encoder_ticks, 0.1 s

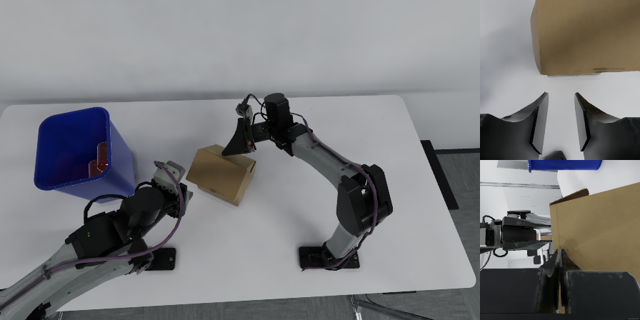R joints 28 106 78 -4 -67 52, 297 36 226, -13 97 -21, 17 -19 -97, 0. L joints -54 40 49 -43 -20 -17, 174 152 222, 73 -43 -53, -47 -88 6, 35. Camera -16 8 864, 41 -2 -91, -1 -100 2
2365,3254,2934,2004,1289,2635,0,1436,2507,2603,1563,1824,1852,35

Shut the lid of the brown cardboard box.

2443,3240,2912,1837,1450,2509,0,1837,2451,2698,1363,2211,2179,38
